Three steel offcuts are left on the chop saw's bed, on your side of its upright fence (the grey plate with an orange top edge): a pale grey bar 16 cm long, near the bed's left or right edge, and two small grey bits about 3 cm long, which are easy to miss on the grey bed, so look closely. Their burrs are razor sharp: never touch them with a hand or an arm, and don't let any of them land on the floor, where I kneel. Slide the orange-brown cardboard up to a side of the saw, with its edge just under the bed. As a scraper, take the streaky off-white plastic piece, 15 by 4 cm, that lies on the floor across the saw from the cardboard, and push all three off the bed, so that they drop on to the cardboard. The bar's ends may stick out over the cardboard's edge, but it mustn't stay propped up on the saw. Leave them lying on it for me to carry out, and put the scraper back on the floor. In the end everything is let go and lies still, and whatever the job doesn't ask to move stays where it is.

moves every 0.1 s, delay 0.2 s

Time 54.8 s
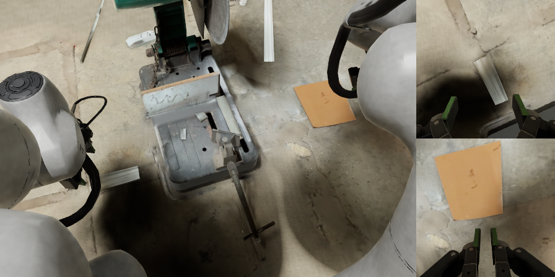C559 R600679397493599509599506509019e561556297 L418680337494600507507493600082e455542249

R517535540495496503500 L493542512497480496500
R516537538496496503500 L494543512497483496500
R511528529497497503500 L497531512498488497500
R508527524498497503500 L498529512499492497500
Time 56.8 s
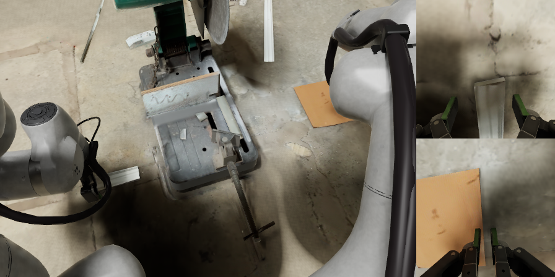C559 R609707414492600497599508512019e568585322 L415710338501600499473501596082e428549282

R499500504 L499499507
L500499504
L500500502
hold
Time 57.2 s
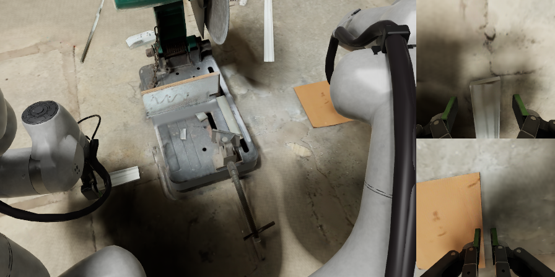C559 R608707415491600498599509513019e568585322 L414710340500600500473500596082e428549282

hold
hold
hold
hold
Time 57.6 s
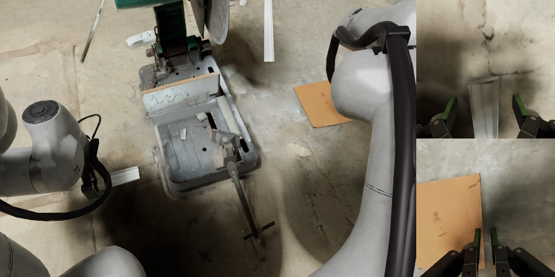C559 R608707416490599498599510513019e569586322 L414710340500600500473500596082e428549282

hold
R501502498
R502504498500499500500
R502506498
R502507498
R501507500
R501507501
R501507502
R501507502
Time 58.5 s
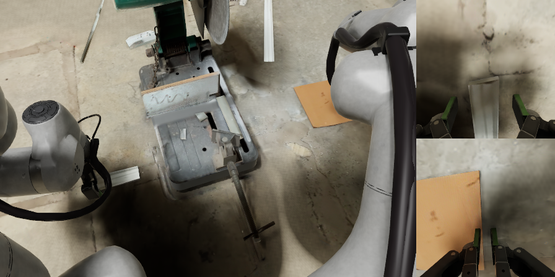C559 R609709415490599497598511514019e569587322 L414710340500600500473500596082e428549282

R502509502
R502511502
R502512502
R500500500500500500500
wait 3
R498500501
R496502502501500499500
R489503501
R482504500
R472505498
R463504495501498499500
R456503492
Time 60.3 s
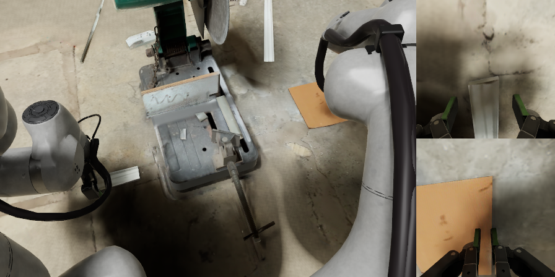C559 R600709416489599499598511518019e566585322 L414710340500600500473500596082e428549282

R454499479499500499500e481477488
R448500477499499499500
R447501477
R454502477499499498500
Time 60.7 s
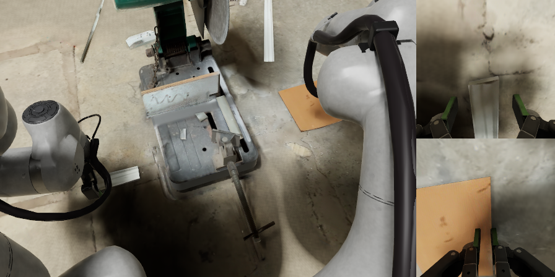C559 R590709415489599498597511521019e562582321 L414710340500600500473500596082e428549282

R459503477
R461503477499500498500
R461503477499500498500
R459501476499500499500
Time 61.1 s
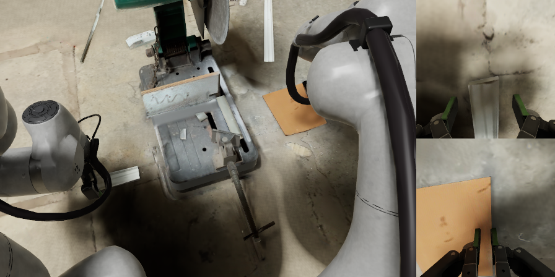C559 R578709412489599498596512524019e557578319 L414710340500600500473500596082e428549282

R458501476499499498500
R458502476
R459501476499499498500
R461502476
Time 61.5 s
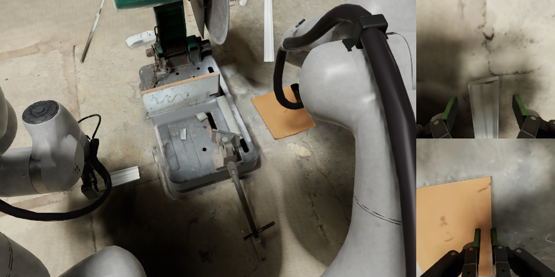C559 R568709409488599497596512527019e554576317 L414710340500600500473500596082e428549282

R461504476500500498500
R461504475499500498500
R463503476499500498500
R468503477
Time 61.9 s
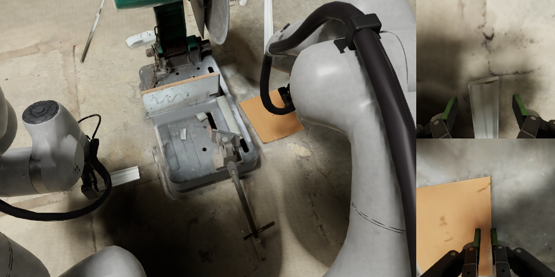C559 R558709406489599497595511530019e550573315 L414710340500600500473500596082e428549282

R472505479499500498500
R476506480
R478508480
R479508481
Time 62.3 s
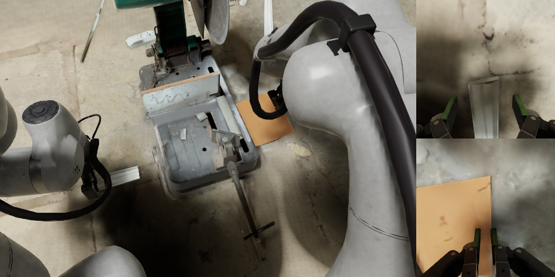C559 R551709404489599497594511531019e547572314 L414710340500600500473500596082e428549282

R478508480499501499500
R480508481
R478510480
R477509480
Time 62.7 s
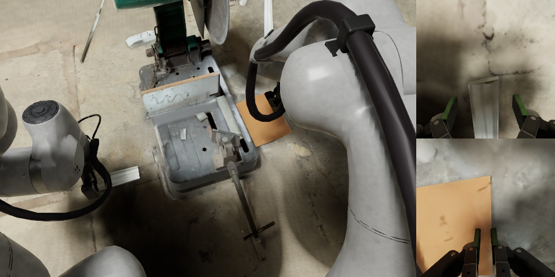C559 R549709403489599497594511532019e547571313 L415710340500600500473500596082e428549282

R477510480
R478510480
R480508481
R482507482
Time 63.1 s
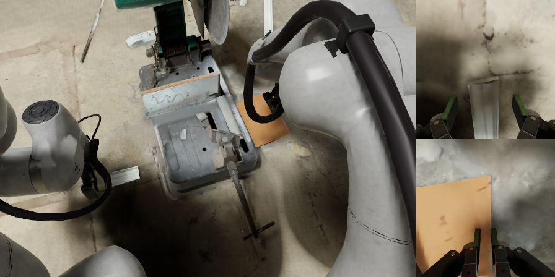C559 R547709402489599498594511533019e546571313 L414710340500600500473500596082e428549282

R483505482
R500500500500500500500
R500500500
hold
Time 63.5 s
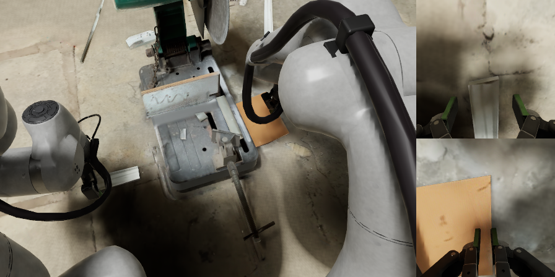C559 R546709402489599498594511533019e546570312 L414710340500600500473500596082e428549282

hold
hold
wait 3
R504490500500500500540 L500502500500499499460
R507480501500500500540 L500505500500499499460
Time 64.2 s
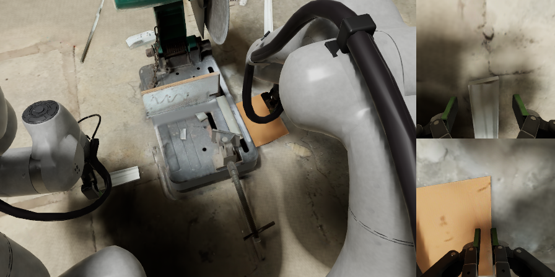C559 R546709402489599498594511533019e546570312 L414710340500600500473500596082e428549282

R510466501500500500540 L500505500500499500460
R512453499500500500540 L501505500500500500460
R511453497500500499538 L501505500500500500460
R509450493500500500529 L501504500500499500460
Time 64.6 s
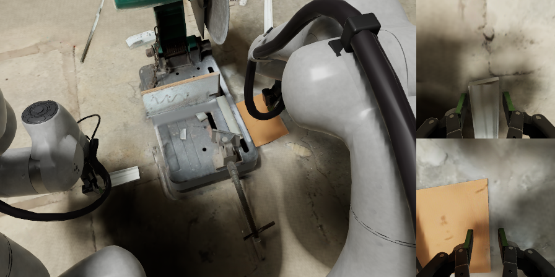C559 R547706404488599498594512533046e547569311 L414710340500600500473500596051e428549282

R506449489501500501519 L501504500500499500460
R504456487501501501509 L501504500500499500460
R500451481501501501500 L502493501500499499460
R496447475502501502500 L504481501501499498490
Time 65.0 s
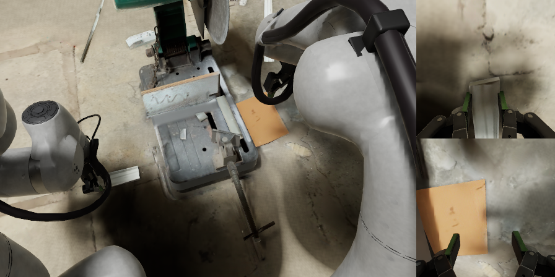C559 R549692405487599500594513533079e549563306 L414710340500600501473499596042e428549282

R489443469503502504500 L517466504502500493490
R484441464504503505500 L527453505504501489490
R477442459505504507500 L539446505505502485490
R471445456506504508500 L547444504507503483490e562480449
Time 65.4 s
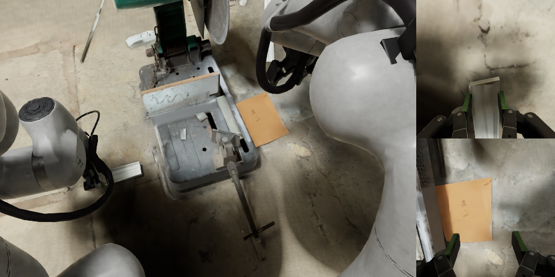C559 R548678403483599503593515533079e550556297 L417707343505600503472499596042e430548280

R467447455506505509500 L554444505508504481490e559484449
R466448455506505509500 L556445507509504480490
R466449456507505509500 L557447510510504479490
R467450457507506510500 L558448513510504478490
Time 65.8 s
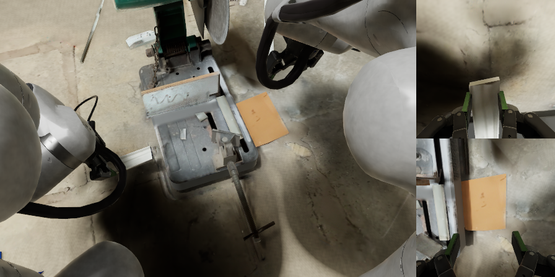C559 R542664396477597508592519533079e552548285 L427695345520598508472498596042e441543271

R468450457507506510500 L558449515511503478490
R469451458507506510500 L557449516511503478490
R469451458507506510500 L558449516511503477490
R468452459507506510500 L558448516511503477490
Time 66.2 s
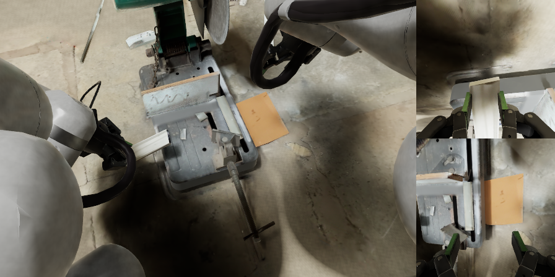C559 R533649387469594514591525533079e555543268 L443682348539591514475496597042e451542261

R468452459507506510500 L558448517511502477490
R468452459507505510500 L558448517512502477490
R468453459507505510500 L558447517512502476490
R469453460507505510500 L558447517512502476490
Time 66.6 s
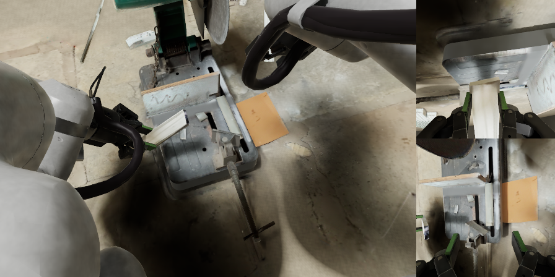C559 R525635379462590521590530532079e558541251 L459670353558579521475493597042e455542255

R470455460507506510500 L557447517512502477490
R470456461506506511500 L557447518512502477490
R469472467505505510500 L551452516511502479490
R467488473504504508500 L544457514510502482490
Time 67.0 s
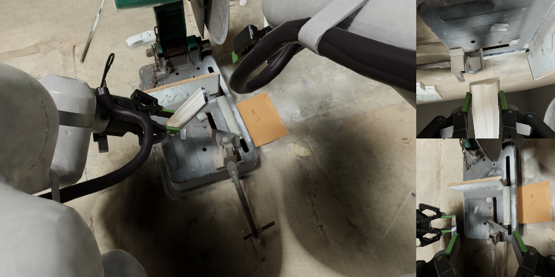C559 R515618369455584529588536532079e562543235 L477655358576560527475489596042e456542251

R469510484503504506500 L529469510507501487490
R471525492501504504500 L517478508505501492490
R481525496500503503500 L509485506504500494490
R484525500500503502500 L507487506504500495490
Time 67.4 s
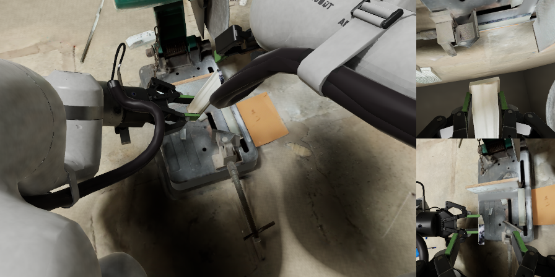C559 R506613362450580534586540533079e564545226 L488647360584547529475486596042e456542251

R486521502500503502500 L507488506504500496490
R485520502500503502500 L507489505503500496490
R487517501500502502500 L506491504503500497490
R489515501 L504494503
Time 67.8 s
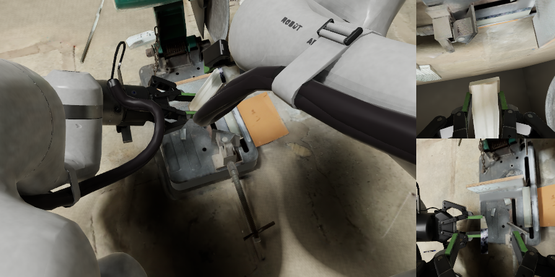C559 R501619362450580534586540532079e563544229 L488645361585544529475485596042e456542251

R491513501 L502497502
R492512500
R492512500
R492511500
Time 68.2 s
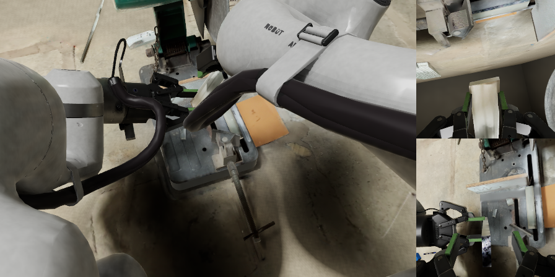C559 R498623363450580534586541531079e563543232 L490643362586542530474483595042e456542251

R492511500
R494510499
R496508499
R498506498
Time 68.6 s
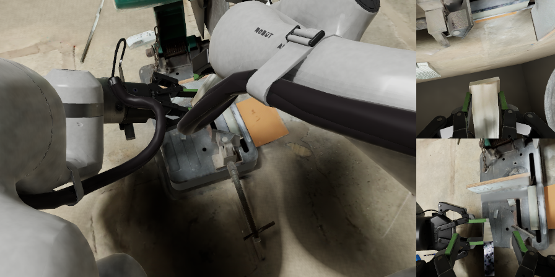C559 R496625363450580534586541530079e562543234 L490643362586542530474483595042e456542251

R499504498
R499503498
R499503498
R499503498
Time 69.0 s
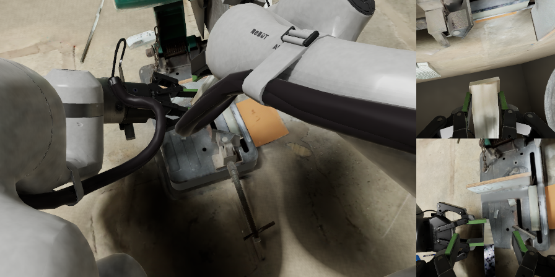C559 R495626364450580533586541530079e562543235 L490643362586542530474483595042e456542251

R500503497
R500502498
R501500498
R501498499
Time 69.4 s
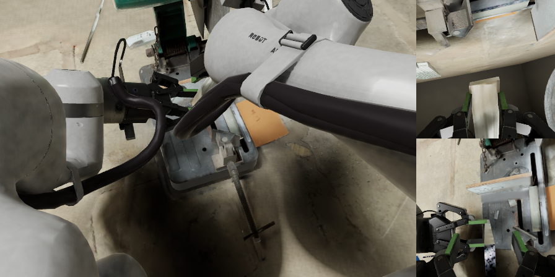C559 R495627363450579535586541530079e562543235 L490643362586542530474483595042e456542251

R502498499
R501498499
R501498499
hold
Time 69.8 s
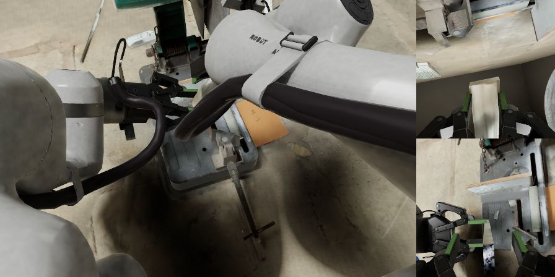C559 R495627363450579535586541530079e562543235 L490643362586542530474483595042e456542251

hold
hold
hold
hold
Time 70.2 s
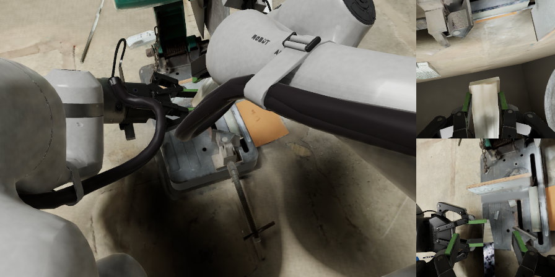C559 R495627363449579535586542530079e563543235 L490643362586542530474483595042e456542251

R500501500500500500460
R500501500500500500460
R500501500500500500460
R500501500500500500460
R500501501500500500460
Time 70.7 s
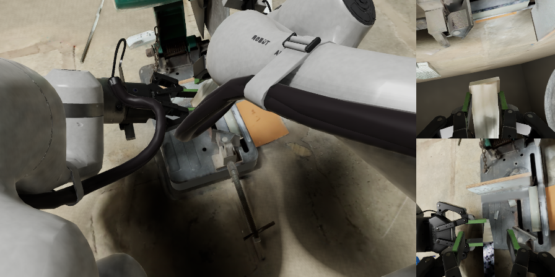C559 R495627363449579535586542530061e563543235 L490643362586542530474483595042e456542251

R500501501500500500460
R501501501500500500464
R501501501500500500474
R501501501500500500484
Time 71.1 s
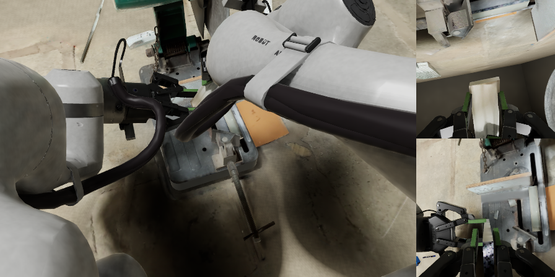C559 R495627363449579535586542530020e563543235 L490643362586542530474483595042e456542251

R500501501500500500488
R500501501500500500488
R500501501500500500488
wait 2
L500500500499500500533
L500500500499500500533
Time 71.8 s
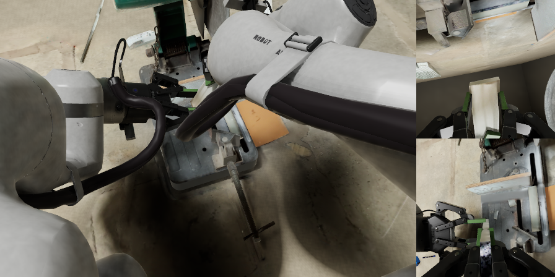C559 R496627363449579535586542530011e563543235 L490643362586542530474483595042e456542251

L500500500499500500533
L500500500499500500524
L500500500499500500514
hold
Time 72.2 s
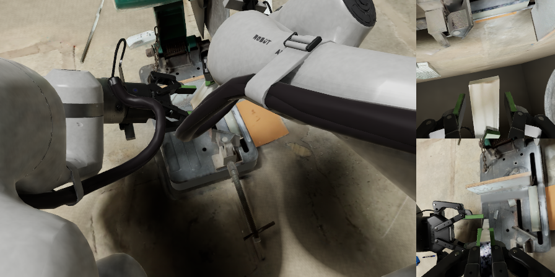C559 R496628363449579535586542530011e563543235 L490643362586542530474483595061e456542251

R500498501
R500498501
hold
hold
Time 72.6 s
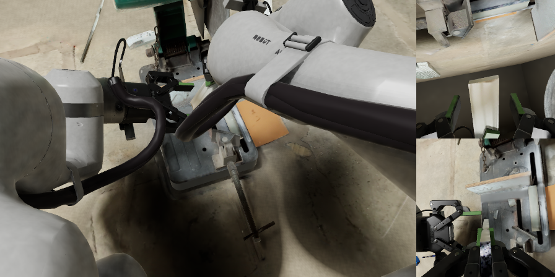C559 R496628363449579535586542530011e563543235 L490643362586542530474484595075e456542251

hold
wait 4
L489493494
L479486490
R502506504500500498490 L468477485500500502500
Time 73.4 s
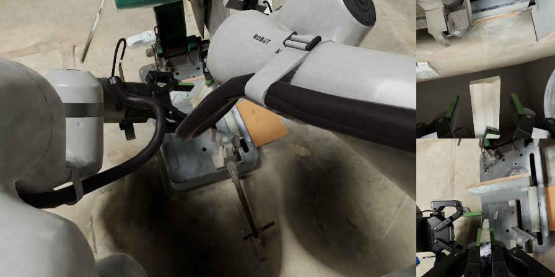C559 R496628363449579535586542530011e563543235 L490643362586542530474484595075e456542250

R503512507501500496490 L461471482500499503500
R505517511501500494490 L459468480500499505500
R507524514501500492490 L460467478499499507500
R507527516501499491490 L461467477498499509500
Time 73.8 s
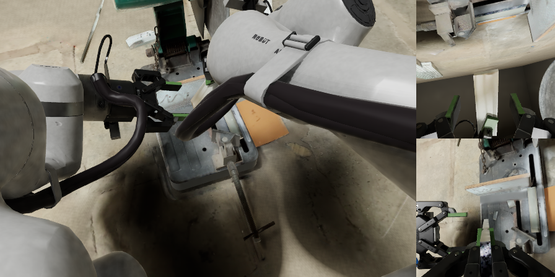C559 R496628364450579536586541530011e563543235 L483640360585543529475485596075e456542248

R508528518502499490490 L463468478498499510500
R508528520502499490490 L463468478498499511500
R508528520502499490490 L463468478497499512500
R508527520502499490490 L463469479497499512500
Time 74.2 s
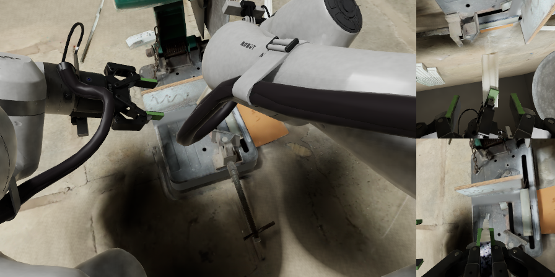C559 R498635368455581537588535531011e560542241 L469631354580553527477486596075e462544239

R509527520502499489490 L463469479497500511500
R510527520502499489490 L463469479497500511500
R510527520501499490490 L463470480497500511500
R509527520501500491490 L463470480497500511500
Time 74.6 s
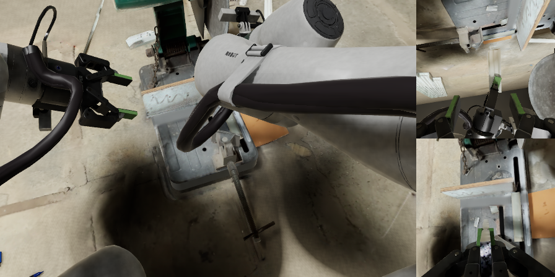C559 R500642372461584539591527532011e556541248 L457623349572564525478486597075e467546233

R508528519501500492490 L464470480496500511500
R508528518501500492490 L464470480496500511500
R506529516501500493490 L464470480496500511500
R506530514500500494490 L464469480497500510500e501501496
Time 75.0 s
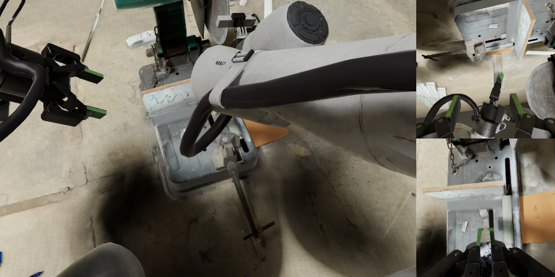C559 R502649377468586540592519533011e553541255 L445616344563574523479488597075e469547231

R505529512500501495490 L467471481497501509500e499500497
R504522510500500495490 L477478485498501506500
R503521508500500496490 L481481487498501505500
R502519506 L484484488497501504500
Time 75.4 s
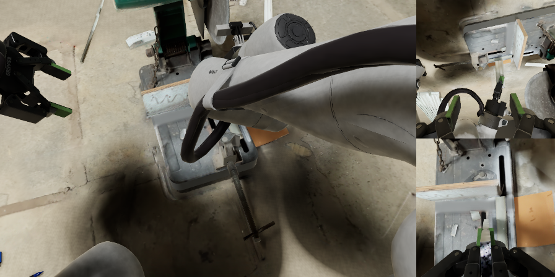C559 R503657380472587541593514533011e550542262 L434608339554582520480489597075e470547231

R501519505 L485485488497501504500
R501517504 L486486490498501503500
R500513503 L491490492
R499511503 L496493494
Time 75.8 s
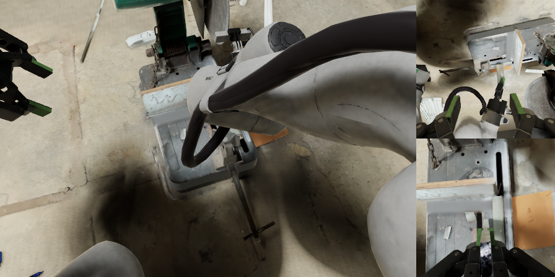C559 R504662381474587541594512533011e548543266 L428604336548586518481490598075e470547231

R499509502 L500496495
R498509502 L501498496
R498510502 L501498496
R498510502 L501498496
